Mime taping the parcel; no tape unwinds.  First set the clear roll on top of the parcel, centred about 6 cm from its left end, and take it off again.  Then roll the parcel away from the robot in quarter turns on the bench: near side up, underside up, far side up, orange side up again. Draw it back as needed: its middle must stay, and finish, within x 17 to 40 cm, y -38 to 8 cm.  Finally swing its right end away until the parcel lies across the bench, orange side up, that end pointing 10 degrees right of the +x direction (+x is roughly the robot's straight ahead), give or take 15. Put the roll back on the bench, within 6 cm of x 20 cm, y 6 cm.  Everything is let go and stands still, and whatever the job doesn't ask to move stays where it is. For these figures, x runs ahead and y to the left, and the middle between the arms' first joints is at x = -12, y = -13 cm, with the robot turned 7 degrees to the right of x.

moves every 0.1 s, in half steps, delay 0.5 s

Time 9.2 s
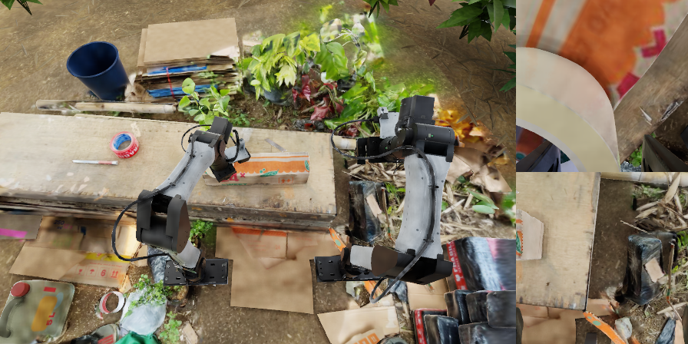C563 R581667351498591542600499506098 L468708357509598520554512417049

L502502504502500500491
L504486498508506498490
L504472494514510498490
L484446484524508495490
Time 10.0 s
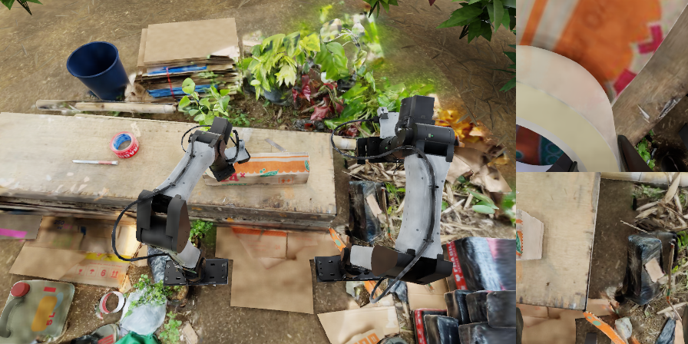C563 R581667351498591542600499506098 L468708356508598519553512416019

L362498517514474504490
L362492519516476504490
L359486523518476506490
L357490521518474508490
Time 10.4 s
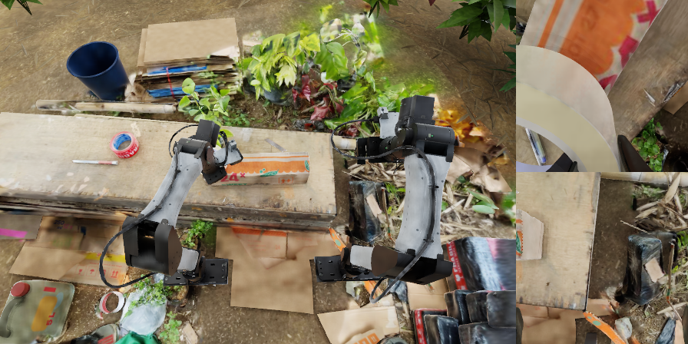C563 R581667351498591542600499506098 L460699353511594531555520419019

L355494521516474508490
L363514525508474506490
L369530529502476502490
L407560532490482496490
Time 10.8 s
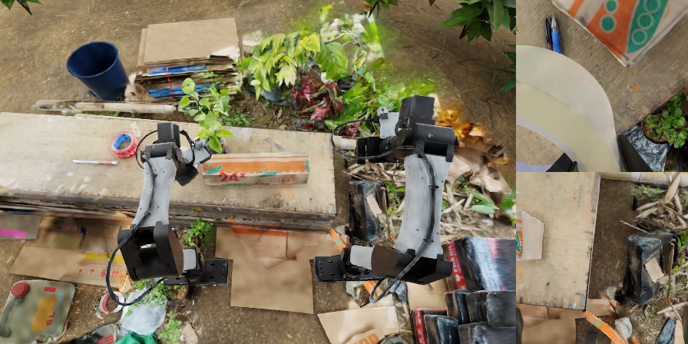C563 R581667351498591542600499506098 L436700353502594534569523432019

L439584527480484488490
L470592521474490483490
L484590518474494483490
L488568518480494488490
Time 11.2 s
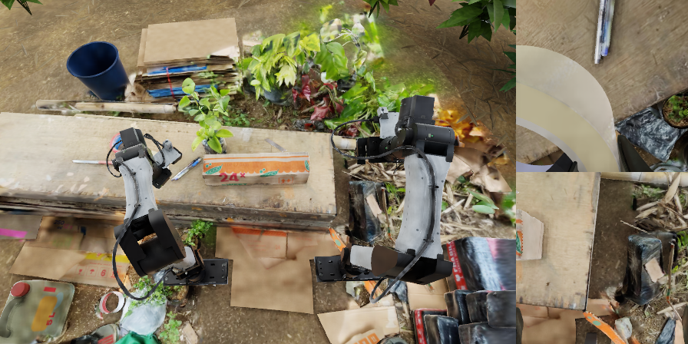C563 R581667351498591542600499506098 L413704351495595532581523446019

L488552516484494490490
L486530518492496496490
L486518520
L488504514
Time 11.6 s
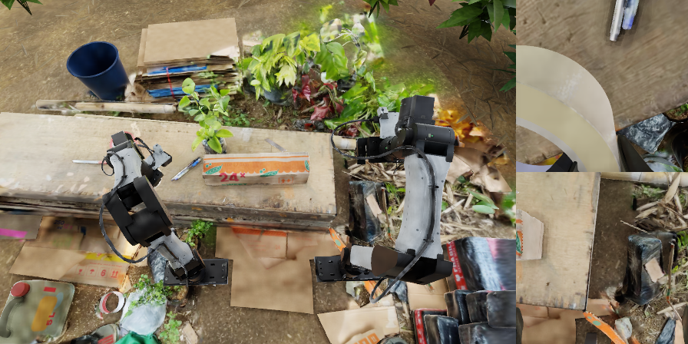C563 R581667351498591542600499506098 L404721353501599516586507449019

L490496512
L490494510
L492494510
L492494510
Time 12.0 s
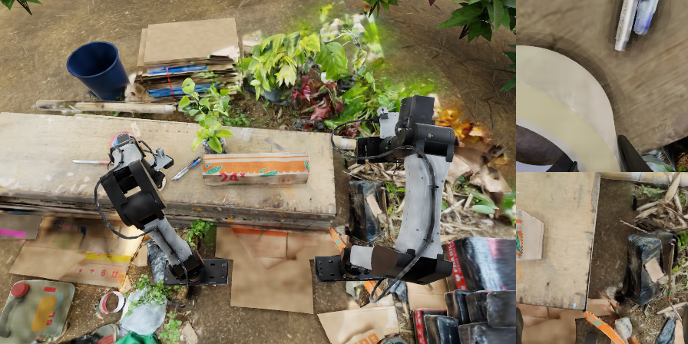C563 R581667351498591542600499506098 L403731355507600506586497449019

L492494508
L492494506
L494498504
hold
hold
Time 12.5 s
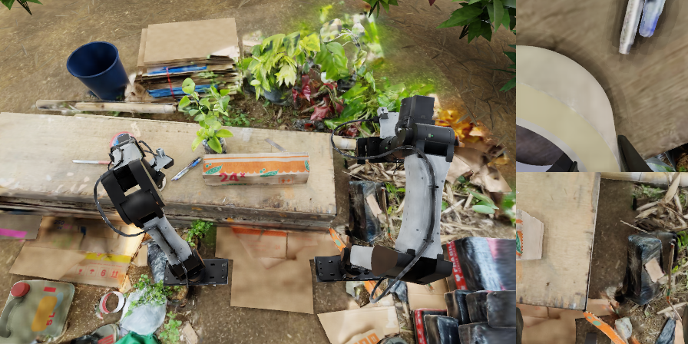C563 R581667351498591542600499506098 L402732355507600506586496449019

hold
hold
hold
hold
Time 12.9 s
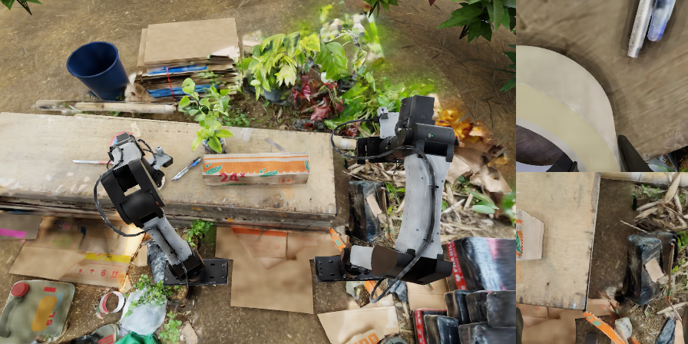C563 R581667351498591542600499506098 L402731356507600507587498450019

R479500530522468500472 L502500500500500500532
R459502559542436501472 L502500500500500500532
R439538565558400499463 L506480512512506498521
R429564562570376498478 L511462524524514499500
R427592552574368496468 L533418535548530493500
R427598550578364496479 L557378539568544490500
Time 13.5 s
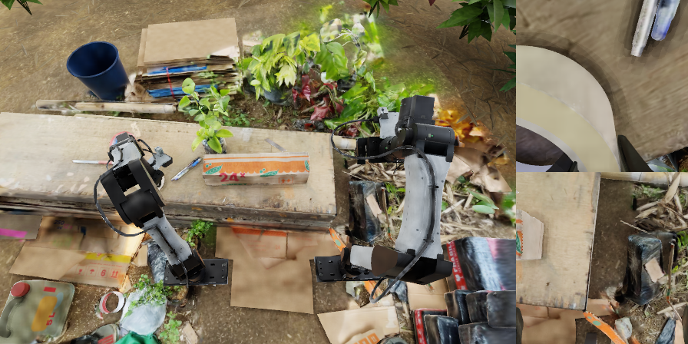C563 R581667351498590543600499507092 L401731356506600507587498450024

R427602548578366498469 L603394532583568468479
R429610544576366500480 L637428527589590450479
R427620528562374509481 L664478506578600430472
R428626510550382519491 L676500486570602420483
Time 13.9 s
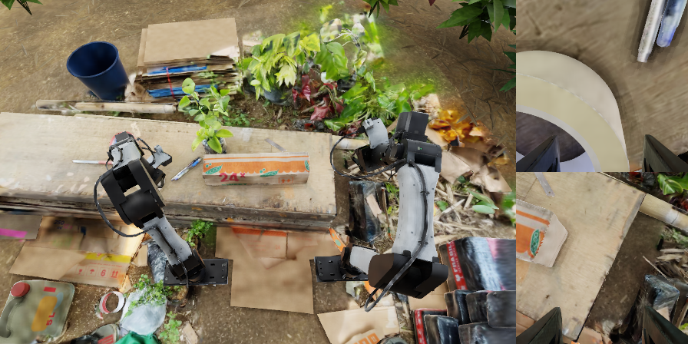C563 R574680358475582552589498546045 L401729359506599512586501449049

R430618502527408523500 L664514492558590421484
R436604503512430520500 L652530495546578425492
R444578509498456516500 L614554501519552444493
R456566511484474512500 L582566504499534464500
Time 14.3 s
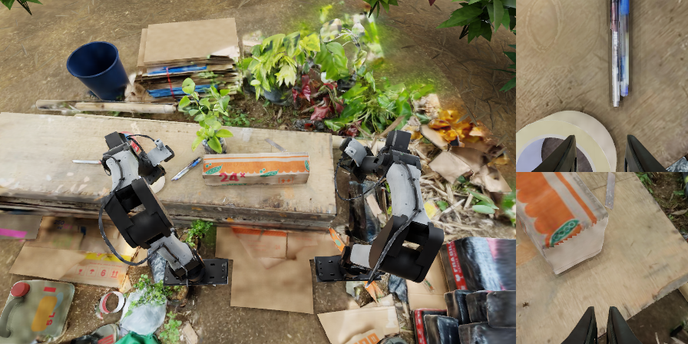C563 R563702365442568544546483587006 L413715362526587542569513429025

R468544503482486510500 L548544509494518480500
R474530499482492508500 L530528509492508486500
R482510492488496508500 L522508500496504488500
R486502490490498508500 L520500496498502490500
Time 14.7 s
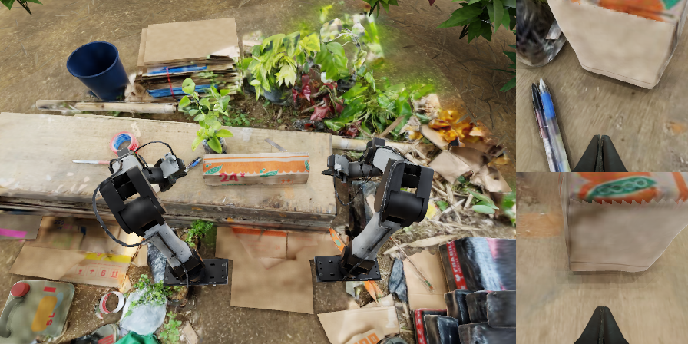C563 R553725367423561518506478597000 L432722361570560538540511409001

R488498486490498506500 L520496494498502490500
R488498486490498506500 L520494494498502490500
R488498486490498506500 L520494494498502490500
R488498486490498506500 L520494494498502490500
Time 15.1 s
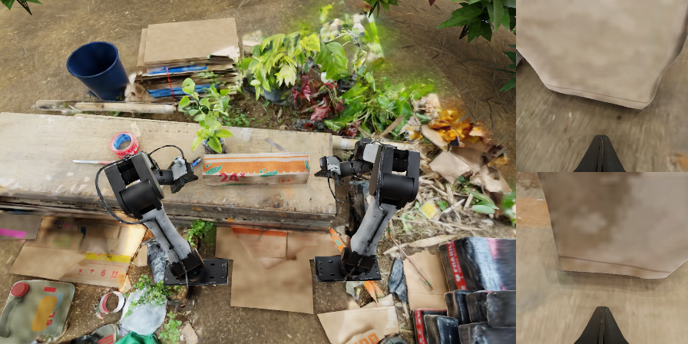C563 R550734370421560509498483598000 L438731363578555528531505405000

R490498488490500506500 L518494494498500490500
R492498490492500506500 L512496492498500492500
R494496494496500506500 L508500492496500494500
R496496496 L506502490
R498496500 L504504492
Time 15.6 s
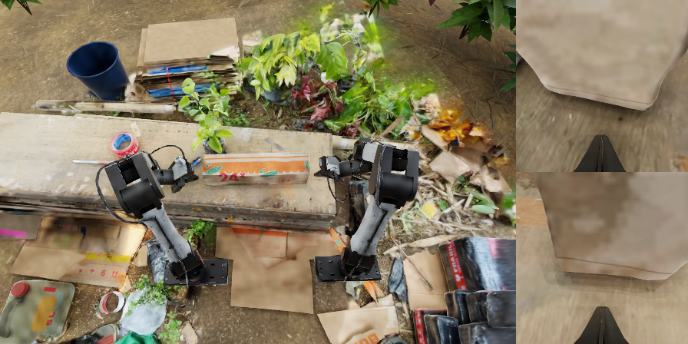C563 R549734370421560508497483599000 L439731363579555528530505405000

L502502494
hold
hold
hold
